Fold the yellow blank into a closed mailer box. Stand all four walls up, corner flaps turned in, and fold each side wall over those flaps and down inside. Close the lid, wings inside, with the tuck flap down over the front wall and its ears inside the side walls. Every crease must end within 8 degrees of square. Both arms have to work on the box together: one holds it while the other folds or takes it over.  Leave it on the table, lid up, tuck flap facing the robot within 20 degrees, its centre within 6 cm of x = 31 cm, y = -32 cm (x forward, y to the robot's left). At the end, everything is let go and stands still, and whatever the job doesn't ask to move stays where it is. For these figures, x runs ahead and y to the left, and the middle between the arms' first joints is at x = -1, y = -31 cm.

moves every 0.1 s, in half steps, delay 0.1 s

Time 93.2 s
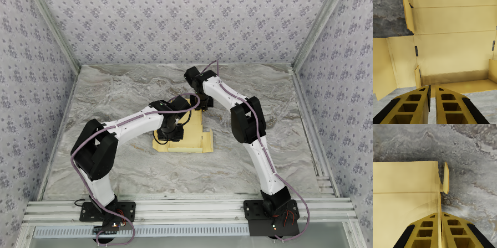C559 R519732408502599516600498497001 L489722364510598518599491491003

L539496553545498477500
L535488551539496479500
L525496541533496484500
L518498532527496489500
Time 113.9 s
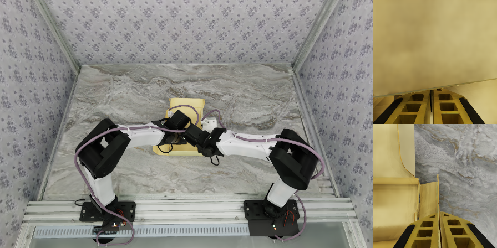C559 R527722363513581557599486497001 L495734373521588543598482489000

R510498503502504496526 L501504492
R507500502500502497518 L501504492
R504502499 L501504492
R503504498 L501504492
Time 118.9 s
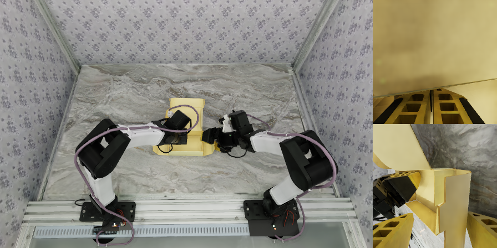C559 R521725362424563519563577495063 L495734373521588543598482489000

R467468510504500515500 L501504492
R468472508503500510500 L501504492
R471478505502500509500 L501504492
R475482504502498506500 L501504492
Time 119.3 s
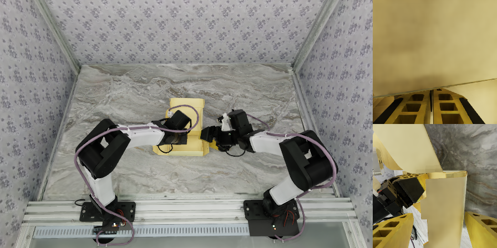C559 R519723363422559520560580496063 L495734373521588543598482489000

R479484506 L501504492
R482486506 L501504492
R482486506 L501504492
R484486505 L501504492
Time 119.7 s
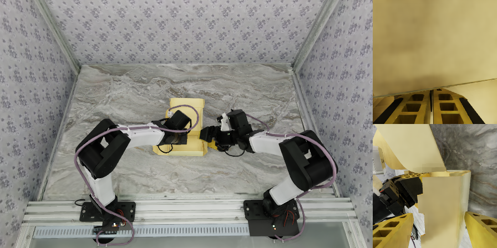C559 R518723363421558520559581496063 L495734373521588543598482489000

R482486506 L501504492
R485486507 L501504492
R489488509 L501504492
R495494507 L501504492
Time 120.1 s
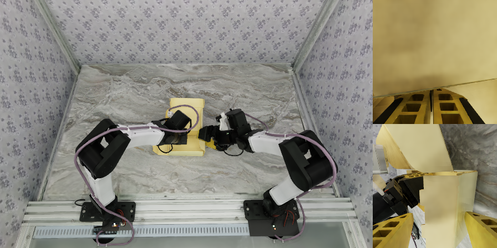C559 R516721363421557520558581497063 L495734373521588543598482489000

L501504492
R500504497 L501504492
R500506497 L501504492
R500506497 L501504492
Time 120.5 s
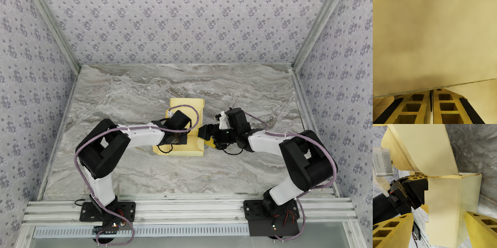C559 R516720364420557520557582497063 L495734373521588543598482489000

R502506499 L501504492
R502504499 L501504492
L501504492
L501504492
L501504492
R504504499499502498500 L501504492
R506508498500502497500 L501504492
R509510498 L501504492
R512514498502504496500 L501504492
R513516497502504493490 L501504492
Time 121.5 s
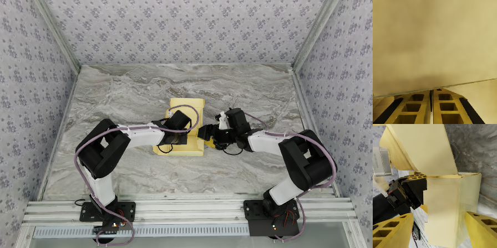C559 R516721364420557520557582497063 L495734373521588543598482489000

R518520496502506493490 L501504492
R516526495505508478486 L501504492
R513524494507510464492 L501504492
R512524496510514451490 L501474492
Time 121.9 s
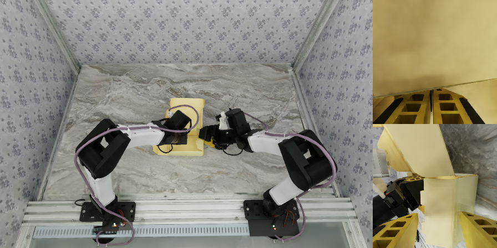C559 R516723364424561523562579497047 L495734373521588543598482489000

R509518495512514444494 L501444492
R513514497509510457500 L501446492
R522510503510512461500 L502418493
R532512508511514463500 L503390498507502492500
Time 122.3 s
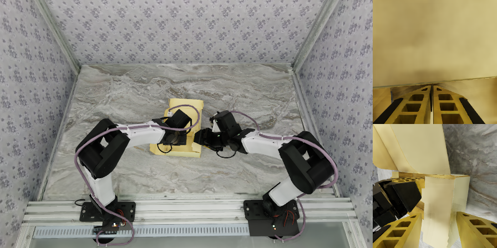C559 R514725362435571527574567498042 L494734371517591537598486489000

R529510505511512463500 L505368503510502490500
R525506506513512462494 L493354508507500474516
R528506506513514459494 L477358506503500462516
R528508506513512462500 L468380502500502462509
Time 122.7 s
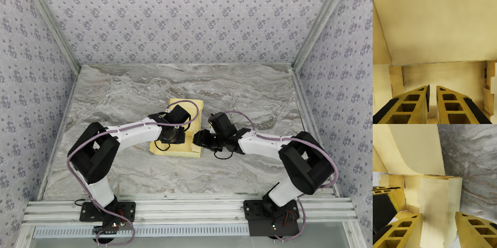C559 R514726363447578533583556499037 L491723368521592533598481490016

R532512505509512463500 L456392499496502460517
R538518506507514464500 L453408486492508458517
R537518504505512465500 L457420481492510461509
R535520503505512465493 L450426479493510459517
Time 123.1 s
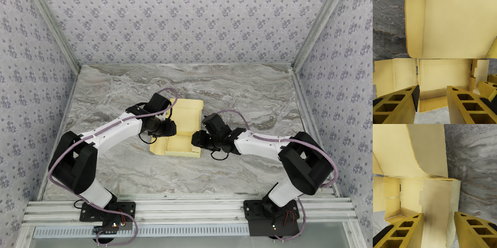C559 R514725363456581538588548500036 L482714369533590528594467496032

R535520503505512465493 L453432476495512458517
R535518503505510468500 L453438476496512460509
R535516503504510469500 L475460481500514462516
R535514503502510470500 L498476484503514465516
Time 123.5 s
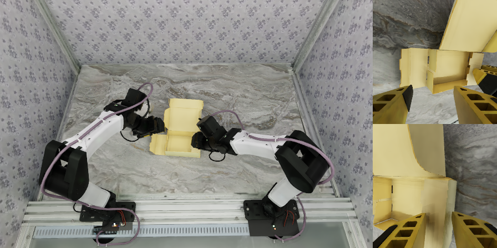C559 R514727363464584540592540500030 L472711367546587519588452502053

R532512502502508473500 L510486487505514468509
R533510500501508476500 L513482500510510471500
R534510498500508477500 L513480513514508473500
R533510500500508477500 L511480520517508476500
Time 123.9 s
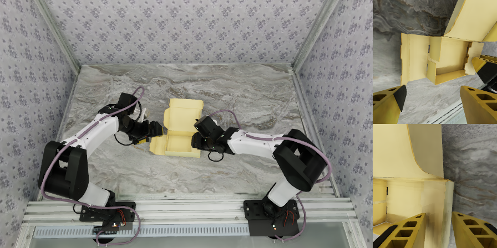C559 R515727363469585542594534500030 L471714362556582511582443505065

R531510501498506478500 L509482521517506479500
R533512500499506473494 L509478521518506484500
R532514498499506470494 L509472521517506486500
R525512496500504467493 L509468521520506489500
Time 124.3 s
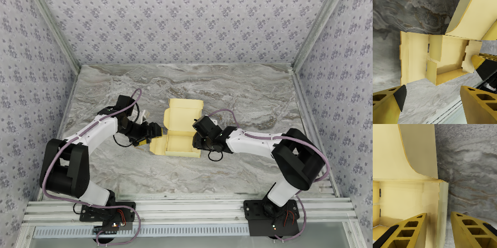C559 R516728364475587542596528498026 L471716362560579509579439505065

R522512495500502467500 L507468522520504489500
R523510497500504467495 L507468522520504489500
R526510497500504467500 L507468522520504489500
R526510497498504466495 L505472519517502492500
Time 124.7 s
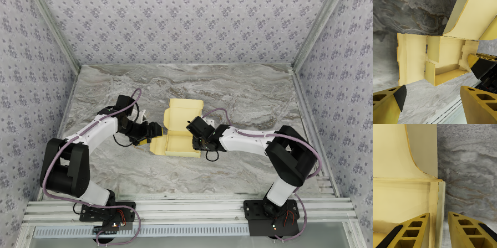C559 R516729364486590542599516498020 L471715362562578510578437503065

R528510496499504463500 L504476512513502494500
R528508496499504470500 L502478509510502497500
R528506496500504477500 L501482504509500498500
R529504495499504483500 L500488503
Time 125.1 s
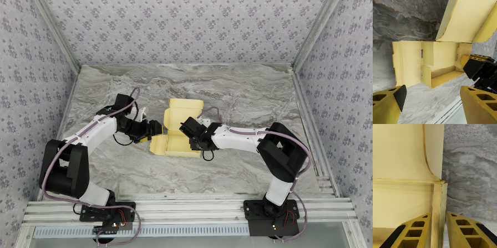C559 R517730364497591542600504498016 L472713364564575513576435499065

R525502496500504487500 L500494503
R520502497500502490500
R518502496500502490500
R515502496499502493500
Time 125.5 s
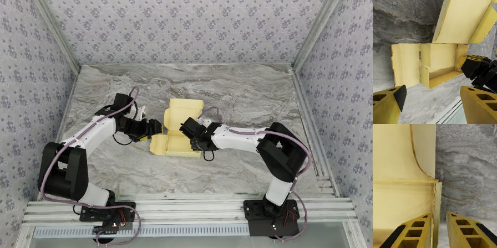C559 R518730364500591542600501498016 L472712364565575515576435497065

R510502497
R506502498
hold
R500500500499500498483
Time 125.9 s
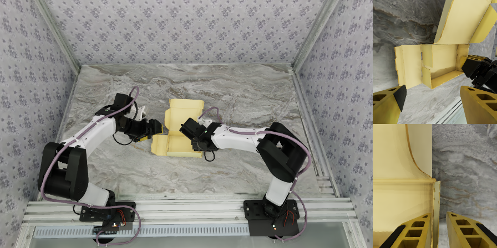C559 R520730363502591542600499497016 L472712364565575515576435497065

R500500500500500500483
R500502500500500500495
R498500501500500500495
R498500501500500500495
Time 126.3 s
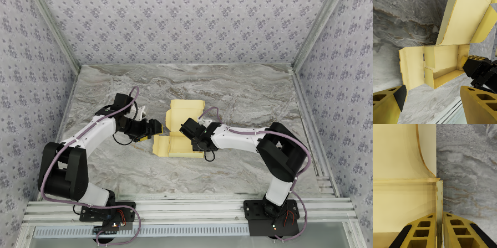C559 R520730363503591542600498497006 L472712364565575515576435498065

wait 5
R501500504499498506495 L501502502
R502500512499496508495 L502504503498496501500
R505500519500494513495 L503504508
R505500522499492518495 L505504509498494501500
R505500519499492518495 L503504510
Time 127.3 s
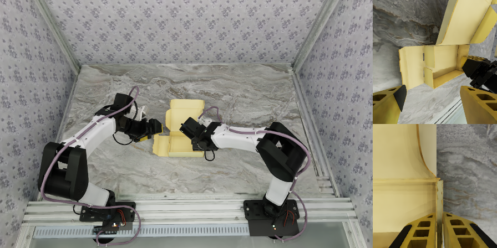C559 R520730365502591542600499498006 L472712365565574516575434500065

R502500516499490518495 L503504510
R501500514499490518495 L505506509501496502500
R502500516499490521495 L506506511
R504498518499490521495 L506506511502496503500
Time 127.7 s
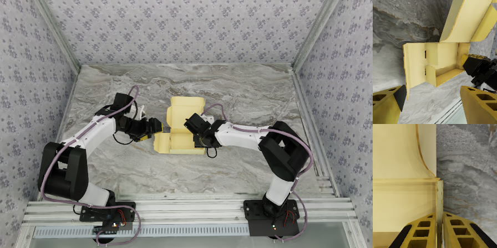C559 R521730367497591542600504499006 L472711366565574517575434502065

R502498516499488521495 L507508509501496504500
R500500510498490517495 L508508507
R498498504498492514495 L507508505
R497498500500492513495 L504508505
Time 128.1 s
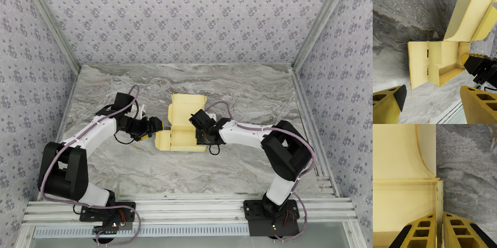C559 R521730370491591541600509501006 L473711367564575519575434503065

R499498498500494510495 L504508505
R498498497500494510495 L502508503
R498498497500494510495 L502508503
R498498497500496510495 L504508502
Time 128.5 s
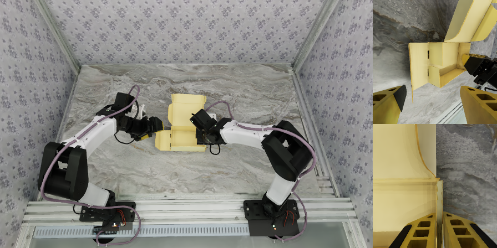C559 R521730370489591541599511502006 L473712367564575519576435503065

R498498497499496506495 L502506503
L501502502
hold
hold
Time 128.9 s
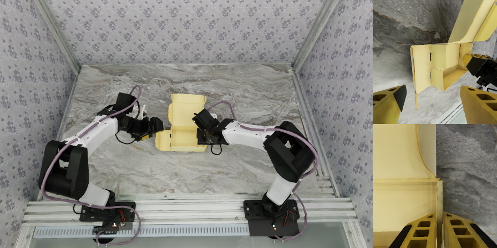C559 R521730370487590541599513504006 L473712367563575519576435503065

hold
hold
L507518499500500497508
L513540497500500497508
L522560495500502497507
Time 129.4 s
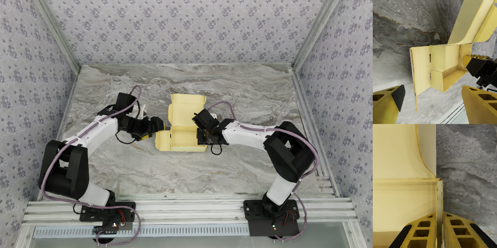C559 R521730370486590541599513504006 L473713368563575519576435503071

L526568494
L534552501
L540538509
L540522509503496498500
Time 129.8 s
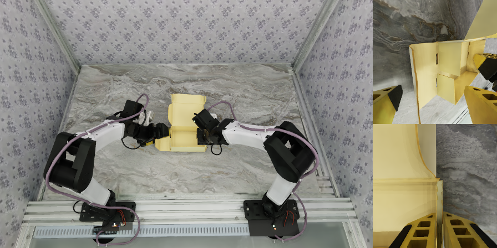C559 R521730370486590541599513504006 L478723366564575516576435503075

L536516510
L521510507
L508506504
L501500502
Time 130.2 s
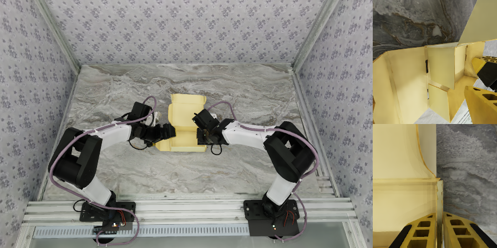C559 R521730370486590540599514504006 L483725367564575517575434502075

L500496500
L502490499
L502486499
L504482499500500500492
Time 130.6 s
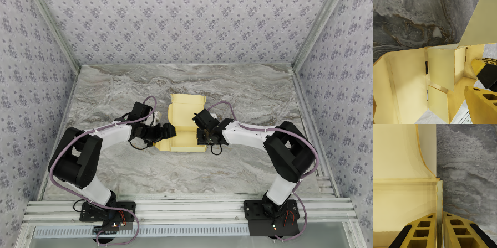C559 R521730370486590540599513504006 L484725367564575518576435503075

L504478499502500499492
L506472501502500499491
L507468502
L510466503
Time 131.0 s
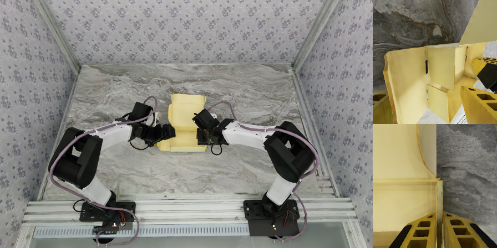C559 R521730370486590540599513504006 L484725367564575517576435504065

R500500503502500496495 L511466504503500495500
R498500501501500492495 L510468503504500489500
R500500503501500489495 L508470504505500483500
R498500504503502485495 L510470503505500478500
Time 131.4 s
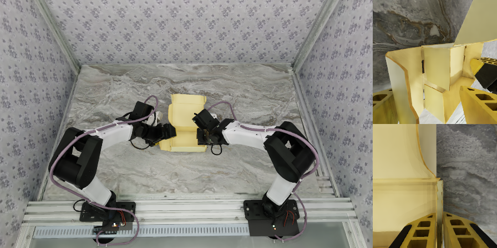C559 R521730370486591540599513504006 L485724367564575517575435504064

R497502505504502482495 L511470501504500473500
R492504506504500482495 L510474497504502469500
R495508509502502480495 L512472498504502466500
R497512510501502482495 L513474500505502468500
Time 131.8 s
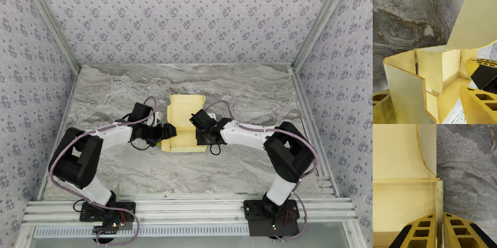C559 R521729369492591541600507505006 L486723367571569518569428505064

R498514507501504482495 L516476500505502471500
R499514506500504484495 L514478502504502476500
R497514505500502487495 L513480500502502480500
R498512507501502489495 L508484501502502483500
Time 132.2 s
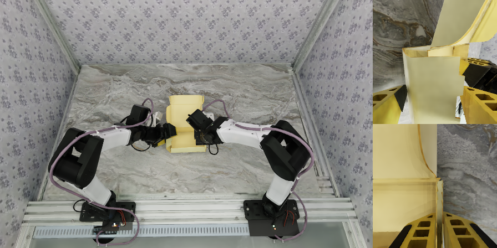C559 R521729369496591541600502505006 L488722367576562519563422503064

R498512507501502492495 L505490496500502487500
R496512508502502493495 L501494494498504491500
R495512507502502493495 L499496493498504491500
R495510507 L499496493498504494500
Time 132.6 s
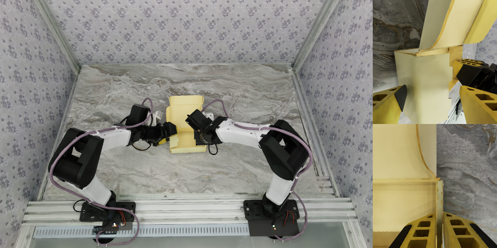C559 R521730370498591541600500505006 L489721368578560520561421502064

R497504505 L499498493498502494500
L498498494498502494500
L499500496
L500498497
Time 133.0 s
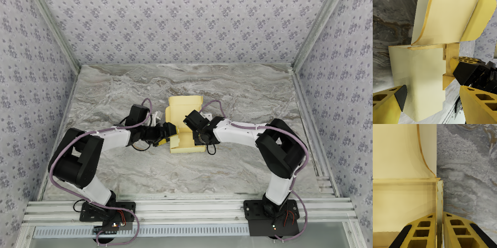C559 R521730370500591542600498504006 L489721367579558519559419503064

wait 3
L497506500499498506500
L496508501502498512500
L494512499502496516500
L492516499502496519500
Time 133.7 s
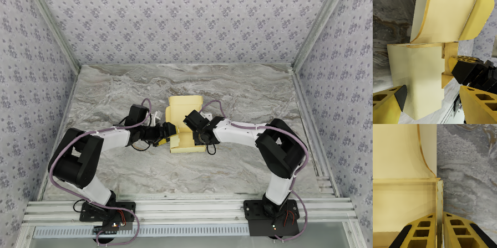C559 R521730370500591542600498504006 L489720367580557519558419502064

L488516502503494523489
L490516500504496525489
L493512501509494531487
L495508504513490536492
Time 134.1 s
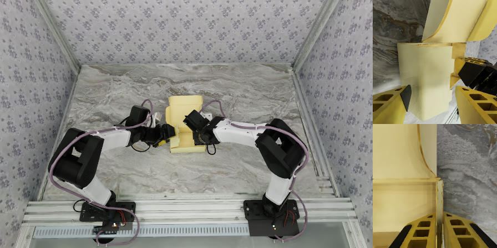C559 R521730370500591542600498504006 L488723367575563520563423505051

R500502500500500500519 L495502507517488540491
R500502500500500500519 L494494512520486541494
R499494496498500501515 L491490517522486544494
R498480494 L489488522523484545500
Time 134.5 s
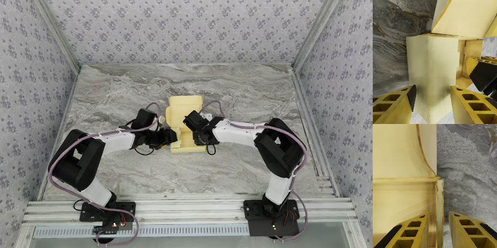C559 R521731370501591541600497504023 L488727364564573523575434504040

R498452481 L487486523523484545500
R498426468 L485484522524484543500
R498414466 L485480522521484537500
R520402484501500504505 L483478524520486532494
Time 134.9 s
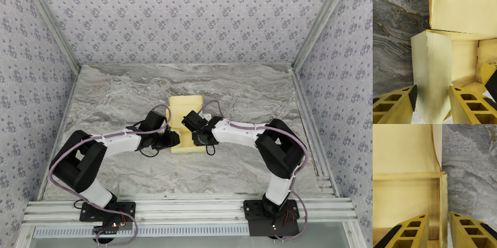C559 R520728368501591541600497504023 L489729364550582529585448502038

R544404501500502503505 L483478521518486529494
R561408510496502501500 L486478521517488528500
R559414530492500499505 L486480518517490528500
R548418541490496500505 L486482518517490528500
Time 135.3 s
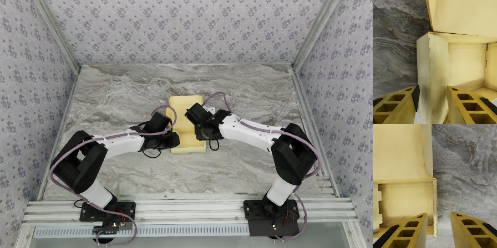C559 R523716370501590543600499502028 L488730365540585535590457502032

R535424544488492502500 L485486517515490529500
R517448548486492501506 L485488517512492528494
R503474552482490499505 L485488517510492528494
R496494549480490498500 L486492514507494528500
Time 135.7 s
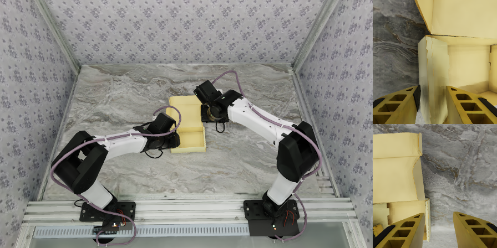C559 R527703384500590543600500500036 L488729366532587539594465501027

R498500527482490499500 L486494511507494525500
R492504512484492500500 L485494510506494523500
R482510504487492500500 L485492510507494522500
R477516506488494502500 L487490510507494522500
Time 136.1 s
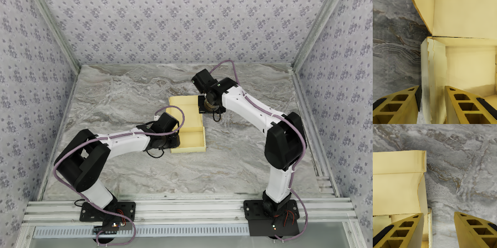C559 R525703390500592540600499501036 L487730366526588539596471502027

R478518505490494503500 L489490512506496521500
R480512503490496503500 L489490512508496519500
R480506501492496503500 L487490510506496518500
R480504498492494503500 L487488510506496518500
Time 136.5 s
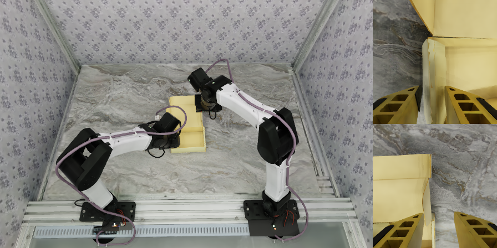C559 R522706394501592538600498501036 L487730366523589539597474502027

R482506494492494503500 L489488509506496518500
R484504492492496503500 L490490510507496515500
R487502490492496503500 L487498506505496519494
R490498487492496503500 L487504503502498522494
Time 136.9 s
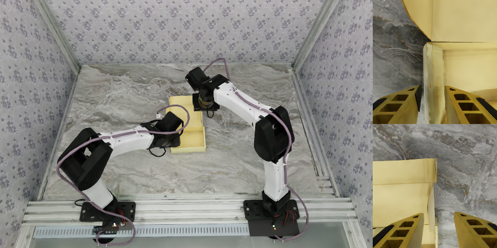C559 R521707395501592538600498502036 L487729367518589541598480502025

R493498485492496503500 L490506500500498523494
R493498485492496503500 L491504502500500526500
R494498487492496503500 L490504500500498528500
R494498489495496504500 L489506499499498531500
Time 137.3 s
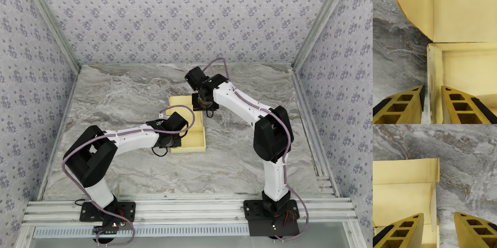C559 R520707395500593537600499503036 L486729367508591542600491502019

R498498494 L488506497500498523495
L485504497500498516495
L485502497499498508500
L489500499
